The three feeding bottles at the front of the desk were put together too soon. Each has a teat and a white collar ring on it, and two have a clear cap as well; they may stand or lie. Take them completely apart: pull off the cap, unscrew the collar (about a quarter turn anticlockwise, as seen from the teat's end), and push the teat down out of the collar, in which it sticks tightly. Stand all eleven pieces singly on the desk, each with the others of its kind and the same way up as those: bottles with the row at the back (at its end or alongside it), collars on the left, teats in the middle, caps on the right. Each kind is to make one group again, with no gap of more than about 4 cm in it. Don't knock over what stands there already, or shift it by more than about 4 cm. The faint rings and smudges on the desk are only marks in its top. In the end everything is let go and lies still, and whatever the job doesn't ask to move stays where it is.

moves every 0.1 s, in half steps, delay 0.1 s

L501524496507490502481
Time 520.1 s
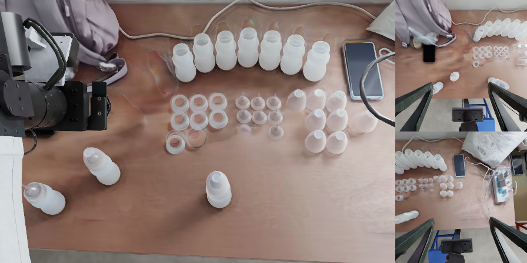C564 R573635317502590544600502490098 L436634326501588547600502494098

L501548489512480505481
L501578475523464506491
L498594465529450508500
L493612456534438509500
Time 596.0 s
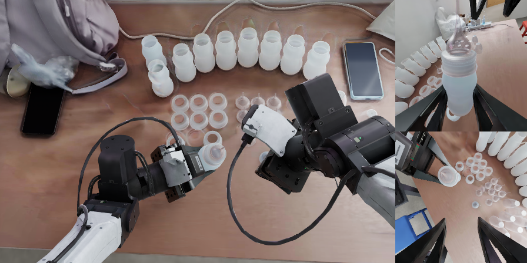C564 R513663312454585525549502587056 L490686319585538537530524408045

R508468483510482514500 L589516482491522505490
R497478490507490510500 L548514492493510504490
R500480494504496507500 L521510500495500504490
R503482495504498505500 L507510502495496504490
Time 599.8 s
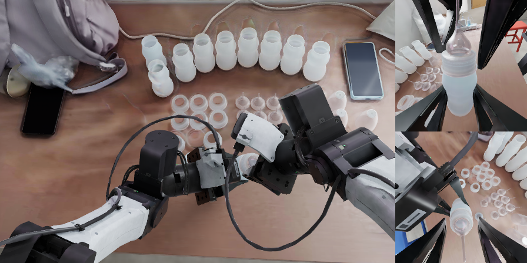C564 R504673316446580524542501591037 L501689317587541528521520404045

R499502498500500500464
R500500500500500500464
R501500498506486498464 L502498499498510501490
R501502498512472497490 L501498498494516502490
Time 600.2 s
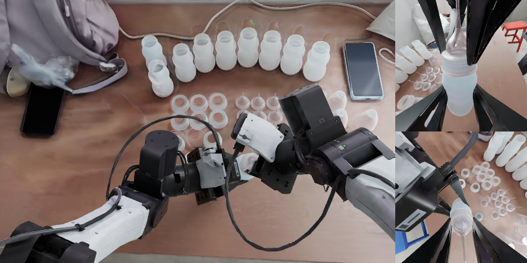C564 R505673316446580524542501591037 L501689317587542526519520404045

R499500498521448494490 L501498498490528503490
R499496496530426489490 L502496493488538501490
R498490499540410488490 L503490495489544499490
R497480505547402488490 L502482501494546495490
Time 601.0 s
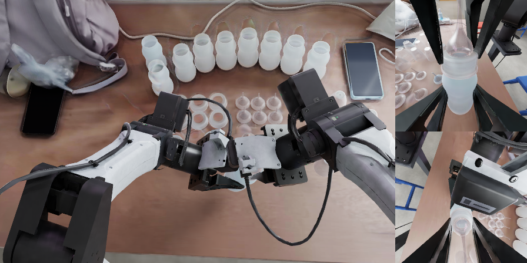C564 R505674313445583503470477593037 L501690314584551479478497403045

R502474508527452500490 L503486510509520489490
R504466507520472503490 L503486510511510486490
R510456505512484505490 L502486506507504488490
R514446504508492506490 L501488502502500491490
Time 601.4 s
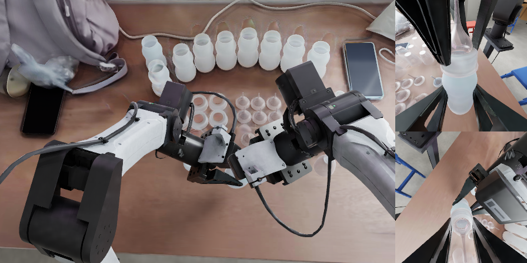C564 R505673313446584500456471585037 L501689315584549476471502404045

R512446505506496507490 L499492502498500494490
R512450505506498507490 L497494503
R508458506506498507490 L497496503
R506464507506500507490 L496500501
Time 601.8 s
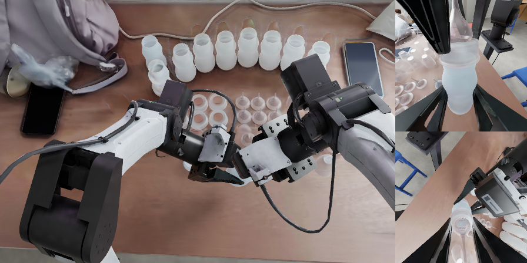C564 R506669313446584499454471584037 L502688315585547476470504405045

R506468507506500505490 L494504502
R506470505506500505490 L496504499
R506470507506500505490
R505470509508502506490 L501502496
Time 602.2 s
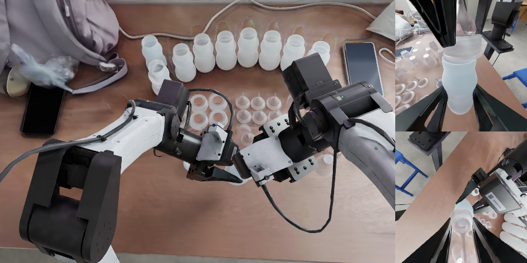C564 R507669313446584499454472584037 L501688316585547476472503404045

R503472510508500506490 L501502496
R499478504506500505490 L501502496
R499486502 L501502498
R499494498
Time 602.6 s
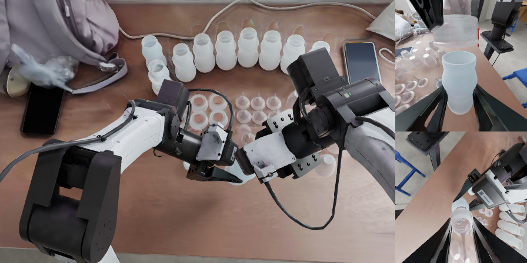C564 R507666314444583501455468583037 L501688316585547476472503404045

hold
hold
hold
hold
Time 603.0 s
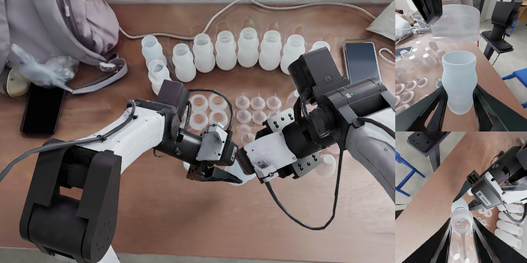C564 R507665314444583502455468584037 L501688316585547476472503404045

hold
R497506505496514499490 L473500514501486498490
R495512510494528500490 L444500529501472498490
R492524517485554498490 L399500546500452494490
R492542517476574495490 L373494558504440491490
R494558514465588494490 L361488566505434488490
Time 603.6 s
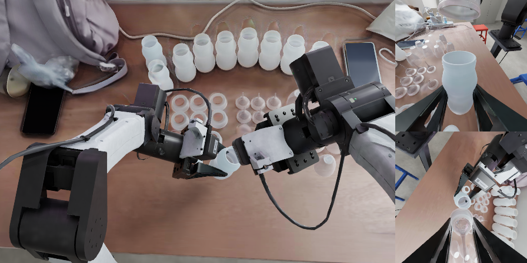C564 R506665318443581513473467590037 L487690324589545497494504400045

R494564514460598493490 L362488563503432489490
R496566516460604493490 L365490567500432487490
R497564520462608492490 L366490569498432486490
R500566521462610492490 L369494572495430483490
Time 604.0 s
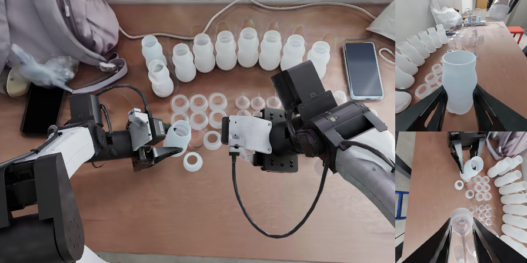C564 R502670323453584527522482596037 L460689342583539540538514408045

R503570524464610492490 L374500575490430480490
R503580526464612490490 L380510575483428476490
R502576529466612489490 L381524577476426469490
R500564535472612491490 L403538581473430466490
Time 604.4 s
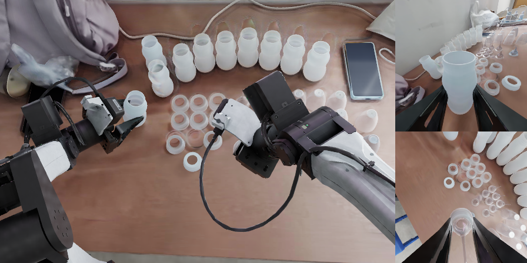C564 R501680326471591530567497574037 L439687359566528570567520429045

R497548540477612492490 L422546583475434464490
R498548536479610492490 L469550580479454464490
R497550532481610491490 L501548581486470467490
R496560528485592492490 L526538580495482474490
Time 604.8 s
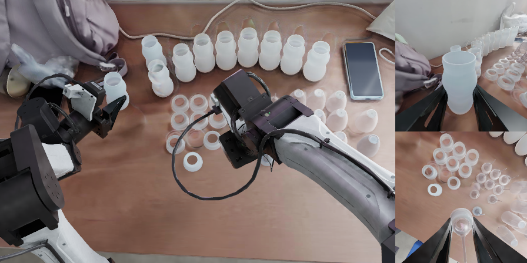C564 R500686330488596526595503532037 L436694372555521580581508442045

R495568526491574492490 L529528577502486479490
R499586519498546492490 L515526552500486485490
R500598513500526492490 L501530531495488489490
R502594501502514491490 L491524517496488495490
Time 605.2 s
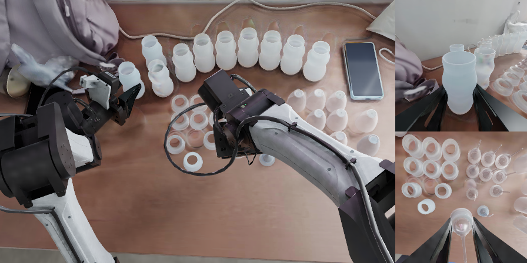C564 R498695335492596527599506509037 L440700379555518581583501444045

R514594483496508487490 L489516514501490498490
R515578481495504485490 L491508511502492499490
R512564484496502487490 L492506509500492500490
R511552486496502487490 L492506509498492501490
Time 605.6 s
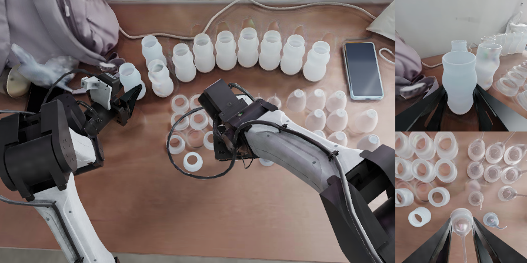C564 R498701335493596527600505507037 L440700380555516582583501444045

R512546484496502487490 L493506506498492501490
R512542484498502486490 L493506506498492501490
R512538484499502488490 L492506507498492501490
R512538484499502488490 L493506506498492501490
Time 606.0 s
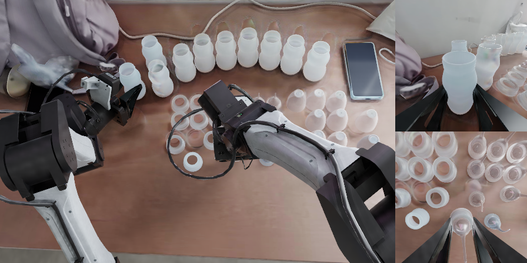C564 R499703335494596526600505507037 L440700380554516582583501445045

R512538484499500488490 L495506506498494501490
R509530489499500488490 L495506504
R507520494500500492490 L496506501
R504508499 L496506501
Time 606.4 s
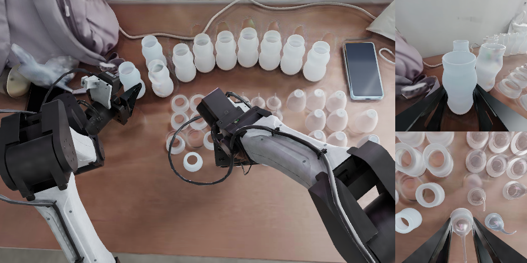C564 R500707333498597525600500507037 L439700380553517583584501446045

L498506499
L498504499
L498506499
L498504499
L498504499
L498504499
L499504498
L499504498
L499504498
L499504498
L499504498
L499504498
L499504498
hold
L502504499
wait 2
R502500499498500501516 L498504499500498500520
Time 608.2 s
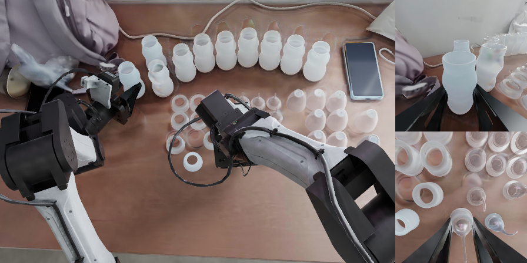C564 R500707333499597526600499507037 L439700380553517583584501446045

R502500499498500501516 L499502498500498500520
R502484499500500500514 L485494477495500504516
R500466500 L477462457494506508500
R498450501 L466424441496508514500
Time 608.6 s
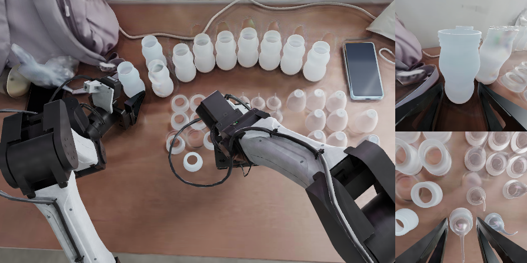C564 R501707332500597525600498507051 L438708376550528582586494450063

R494432508 L454396436501508518500
R485430519509500508500 L462376442507512525500
R478434525512500511500 L471372450506516527500
R481444522511500509500 L480366452505516530500
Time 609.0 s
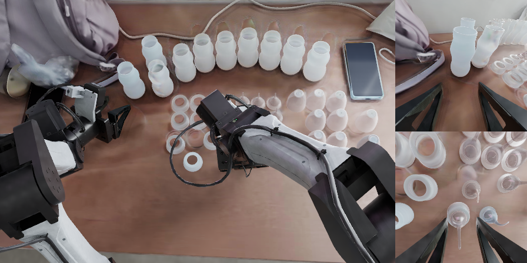C564 R502705331502598522600496507051 L430700360547549573587487453063

R485450519509500510500 L480356462506514534500
R485450519509500510500 L494340464503506539500
R485450519509500510500 L511334459496498543500
R486458517509500508500 L536344458491490540500
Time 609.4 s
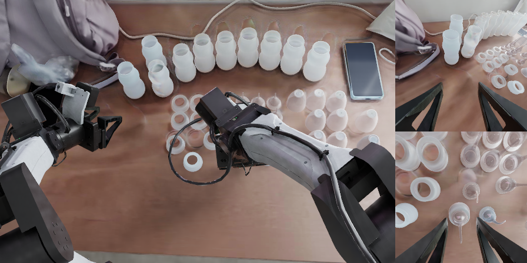C564 R501702332501597524600498507051 L430687348542565563588488454063

R490476509506500505500 L554354463490486538500
R496494501 L550378471490482530500
L539394476492476523500
L517418495504480513500
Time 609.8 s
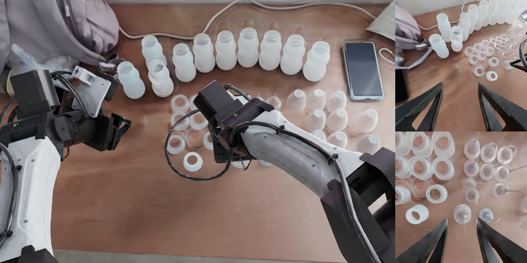C564 R500699334499596526600499507051 L440672339527581551590497457063

L502436508512484507500
L498446513515490500500
L506448513516496497500
L510446514518500497500
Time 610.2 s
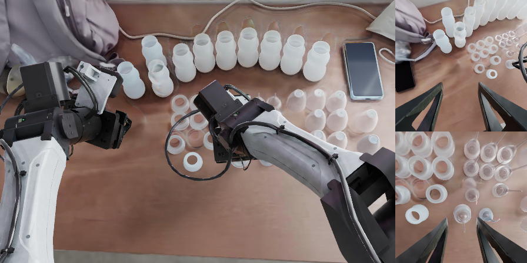C564 R500699334499596526600499507051 L439671338519584551593501463063

L514446513519502494500
L512452511517502495500
L510466507513502494500
L510482505507504496500
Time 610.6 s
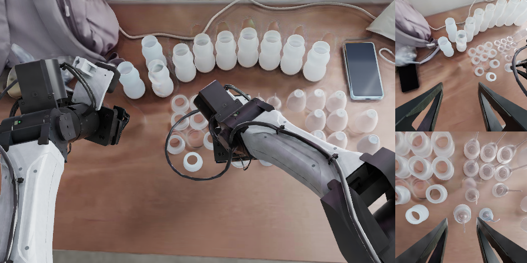C564 R500699334499596526600499507051 L440665340520580557593503464063

L507494502
L505496503
hold
hold
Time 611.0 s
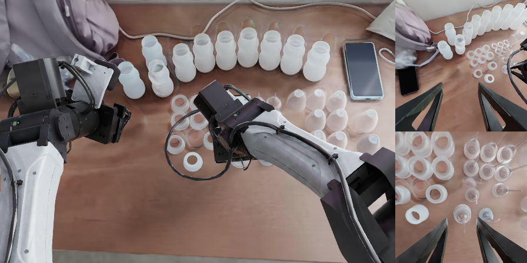C564 R500699334499596526600499507051 L441664340521579557593502463063

hold
hold
R500502500498500501460
R500502500498500501460
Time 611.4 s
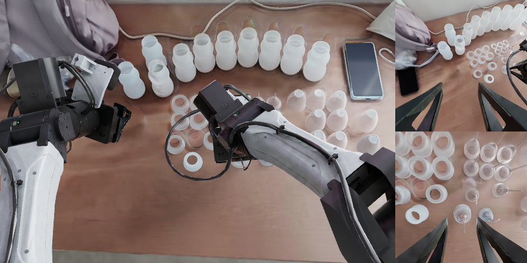C564 R500699333499596526600499507031 L441664340521579557593502463063

R500500500498500501470
R498500501498500501487
hold
hold
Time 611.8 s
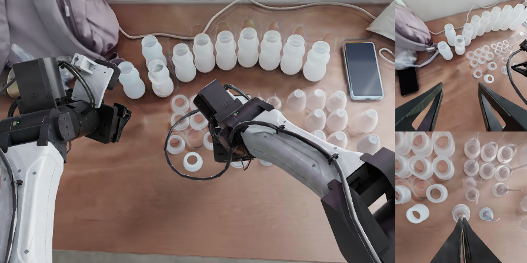C564 R499698333498597526600500507004 L441664340521579557593502463063

R506522492495500497500
R511542482490500495498
R515554475486500494498
R518560470485500492498
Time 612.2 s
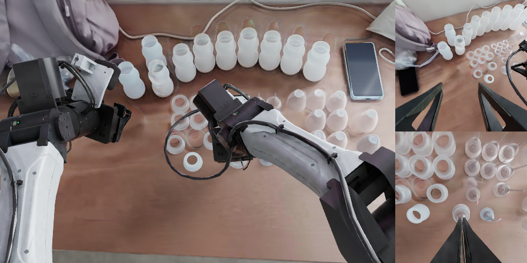C564 R499699333498597525600500507004 L441664340521579557593502463063

R521566467483500491498
R525574464482500489498
R526578461480500489498
R527584459478500488498
R528590454477500486498
R530594452475500486498
R531600449473500485498
R532604447473500485498
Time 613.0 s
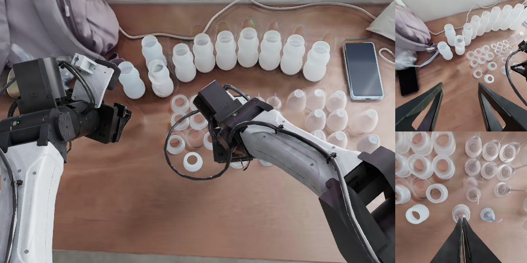C564 R499701333499597524600500507004 L441664340521579557593502463063

R532602447473500485498
R500500500500500500498
R500500500
R502502499
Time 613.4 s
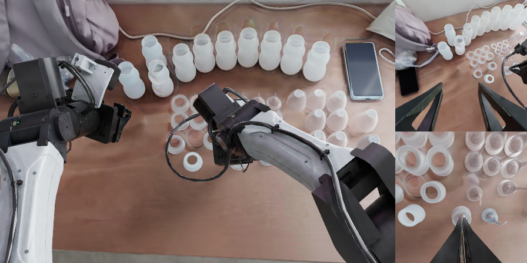C564 R500702333499597523600499507004 L441664340521579557593502463063

hold
R499502498500500500540
R499502498500500500540
R499502498500500500537
R499502498500500500515
R501512498500500500507
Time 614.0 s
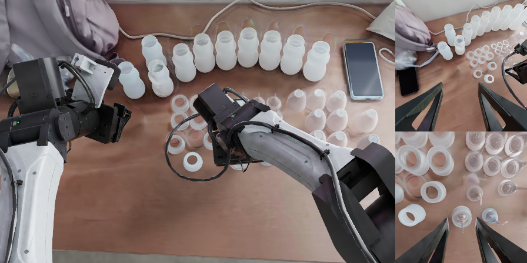C564 R499702332499597523600499507055 L441664340521579557593502463063

R501524496
R502534491
R508546483495500497500
R511544480492500494500
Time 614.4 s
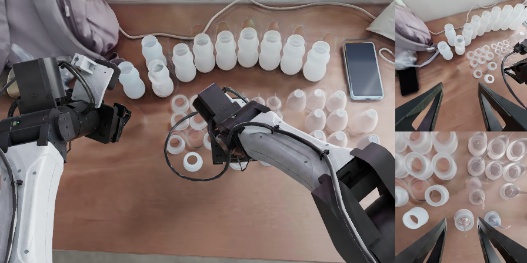C564 R498703334497597526600501507055 L441664340521579557593502463063

R509536481492500494500
R508526483494500495500
R508522485494500495500
R511522486494500495500
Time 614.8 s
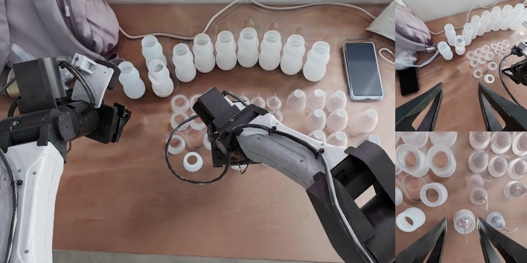C564 R498705333497597524600501507055 L441664340521579557593502463063

R511522486494500495500
R509520487
R506512492
R501504498
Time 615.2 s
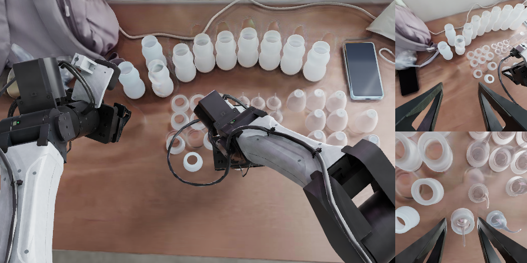C564 R499708331499598522600499507055 L441664340521579557593502463063

hold
hold
R501500502502500501460
R501498502502500501460
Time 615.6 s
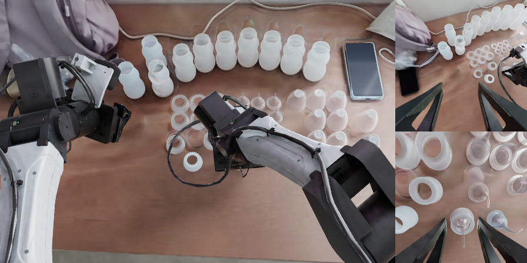C564 R499708332499597522600499507037 L441664340521579557593502463063

R502498499500500500464
R502498499500500500464
R497488505500498500464
R495478510
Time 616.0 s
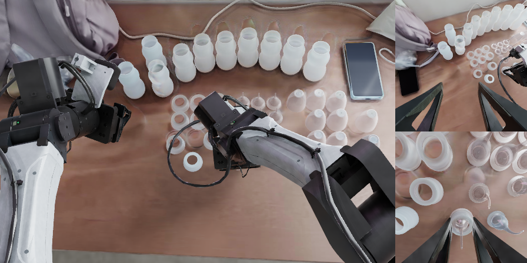C564 R499708331499598522600499507037 L441664340521579557593502463063

R493460512
R490442515
R487414519507500504490
R489390518508500506490
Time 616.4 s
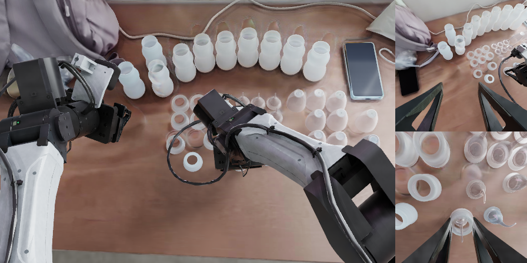C564 R501705330503598518600496507037 L441664340521579557593502463063

R474388510511482509490
R457394504516464512490
R440432486512436511490
R429466471509414508490
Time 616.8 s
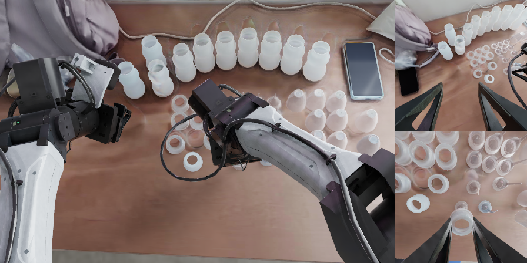C564 R497695328500598520598496519037 L441664340521579557593502463063

R427488465504402507490
R432502461504398505490
R453528468503422503490
R466550477501448504490
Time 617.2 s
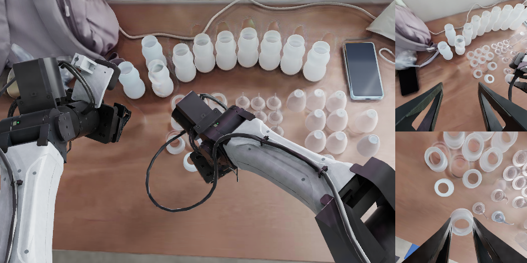C564 R486698323487597519578498563037 L441664340521579557593502463063

R483556486498470501490
R493556490498484499490
R496540495498490501490
R496528495498492501490
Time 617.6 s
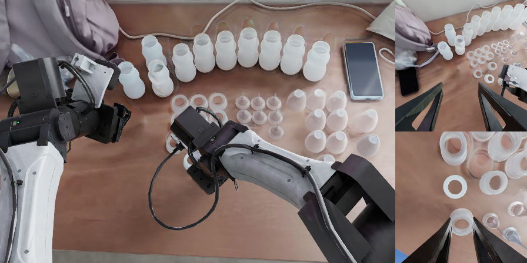C564 R485706322486598517573498569037 L441664340521579557593502463063

R495514497498494501490
R495508497
R496502499
R494502500
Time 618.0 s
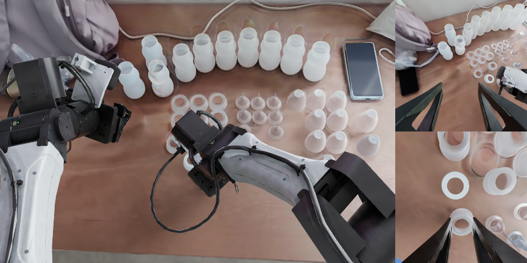C564 R485707321487598517572498569037 L441664340521579557593502463063

R496502499
R496500499
R496498501
R496498501
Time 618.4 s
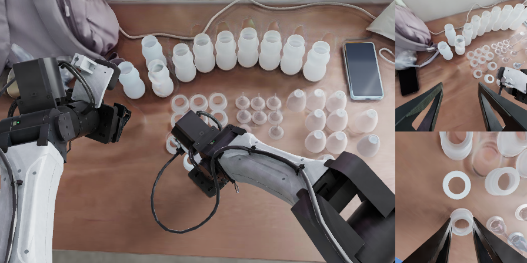C564 R485708321486598516571498570037 L441664340521579557593502463063

R496498501
hold
R497498503
R497498503
R497498503
R497498503
R497496503
R499498502
R499498502
R499498502
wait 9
R499496502501500502521
R499496502501500502521
R501466502501500502517
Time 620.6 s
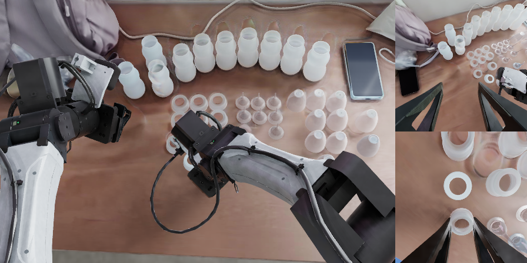C564 R484707321486598516571499570056 L441664340521579557593502463063

R504436501
R532400501507514504500
R557374504515528510500
R586362510523542514500
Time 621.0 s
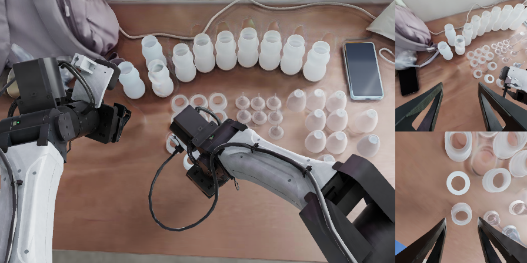C564 R486697320485597517572499569056 L441664340521579557593502463063

R619376509522552510500
R644406501516558506500
R647420496516558504500
R647422496516558504500
